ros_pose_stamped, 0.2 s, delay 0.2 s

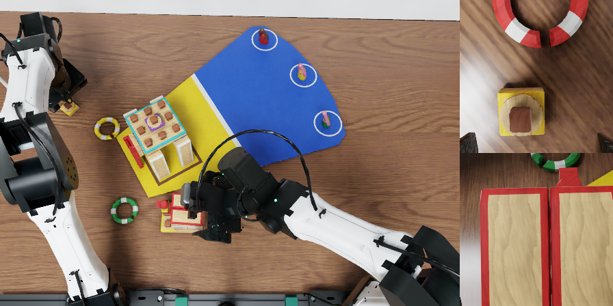R 189 81 94, -1 71 -70, 100 1 -1, 91. L 473 408 60, 17 17 -97, 77 -64 2, 58. Camera 15 40 893, 36 -3 -93, 0 -100 3
right_pose: {position: {x: 0.1890, y: 0.0812, z: 0.0941}, orientation: {x: -0.652, y: -0.653, z: -0.269, w: 0.275}}
right_gripper: {position: 0.0906}
left_pose: {position: {x: 0.4732, y: 0.4081, z: 0.0602}, orientation: {x: -0.898, y: -0.423, z: -0.117, w: 0.042}}
left_gripper: {position: 0.0583}

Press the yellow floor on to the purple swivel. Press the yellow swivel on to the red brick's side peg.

right_pose: {position: {x: 0.1920, y: 0.1032, z: 0.0697}, orientation: {x: -0.660, y: -0.649, z: -0.268, w: 0.267}}
right_gripper: {position: 0.0914}
left_pose: {position: {x: 0.4737, y: 0.4234, z: 0.0195}, orientation: {x: -0.893, y: -0.433, z: -0.114, w: 0.055}}
left_gripper: {position: 0.0595}
